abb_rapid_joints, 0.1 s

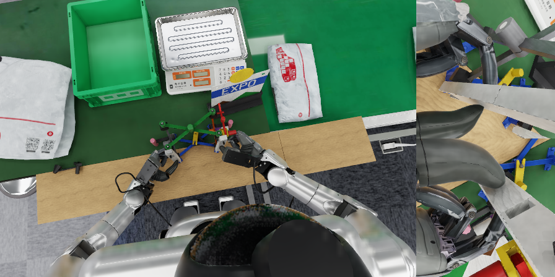R joints -13 -23 52 -94 12 -9 3, 319 -54 157, -2 87 -49, 99 -4 -10, 13, tips 62 144 96, 66 140 131, 26 100 80, 23 99 84, 8 124 87. L joints -11 18 -52 -66 19 9 -33, 299 103 104, 13 -98 -15, -98 -14 10, 13, tips 37 -137 102, 22 -133 143, -11 -109 87, -17 -111 85, -26 -133 88. Camera 155 10 1008, 22 -3 -98, -13 -99 0
T_ROB_R: MoveAbsJ [-13.2,-22.9,52.2,-93.5,12.1,-8.9,2.7], vmax, fine, tool0;
T_ROB_R: g_MoveTo 13.1;
T_ROB_R: Set_thumb [62.4,144.4,95.6];
T_ROB_R: Set_index [66.3,140.3,130.6];
T_ROB_R: Set_middle [26.1,100.4,80.5];
T_ROB_R: Set_ring [22.5,98.8,84.0];
T_ROB_R: Set_little [8.4,124.1,87.4];
T_ROB_L: MoveAbsJ [-10.9,18.3,-51.6,-66.0,18.6,8.7,-33.0], vmax, fine, tool0;
T_ROB_L: g_MoveTo 13.2;
T_ROB_L: Set_thumb [37.0,-137.3,102.4];
T_ROB_L: Set_index [21.8,-132.6,143.4];
T_ROB_L: Set_middle [-11.1,-108.8,86.7];
T_ROB_L: Set_ring [-17.2,-111.3,84.9];
T_ROB_L: Set_little [-26.2,-132.7,88.1];

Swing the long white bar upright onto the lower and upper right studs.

T_ROB_R: MoveAbsJ [-13.4,-23.7,52.2,-93.5,10.8,-7.6,1.3], vmax, fine, tool0;
T_ROB_R: g_MoveTo 0.0;
T_ROB_R: Set_thumb [62.6,144.1,96.2];
T_ROB_R: Set_ring [22.5,98.8,83.9];
T_ROB_L: MoveAbsJ [-10.6,18.5,-52.0,-66.4,18.5,7.9,-33.1], vmax, fine, tool0;
T_ROB_L: g_MoveTo 0.0;
T_ROB_L: Set_thumb [37.1,-137.2,102.7];
T_ROB_L: Set_index [21.8,-132.5,143.3];
T_ROB_L: Set_middle [-11.1,-108.8,86.6];
